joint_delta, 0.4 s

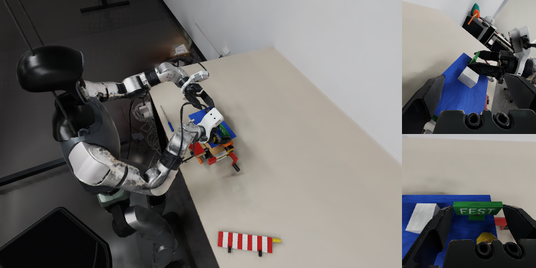R joints -42 -12 9 -6 51 65 -42, 416 -68 131, 87 10 -48, 11 -99 0, 67. L joints -62 31 -14 44 -34 50 -65, 398 41 173, 28 -92 -27, -77 -38 51, 82. Camera 117 -545 792, 26 58 -77, 92 -40 0

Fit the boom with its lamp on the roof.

R516512472438534553452501 L500500500500500500500499
